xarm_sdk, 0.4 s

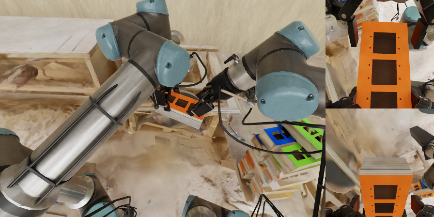R 305 -57 517, 23 50 -83, -91 42 0, 87. L 336 12 490, -12 -23 -97, -91 42 1, 82. Camera -71 37 896, 68 2 -73, 4 -100 1
right.set_servo_cartesian([304.6, -56.6, 516.5, 179.8, 33.4, -115.2])
right.set_gripper_position(843)
left.set_servo_cartesian([336.3, 12.3, 489.8, 179.2, -14.8, -114.4])
left.set_gripper_position(798)

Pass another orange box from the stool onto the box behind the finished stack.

right.set_servo_cartesian([308.6, -48.1, 502.4, 179.8, 33.4, -115.2])
right.set_gripper_position(850)
left.set_servo_cartesian([336.3, 12.3, 489.8, 179.1, -14.7, -114.3])
left.set_gripper_position(677)
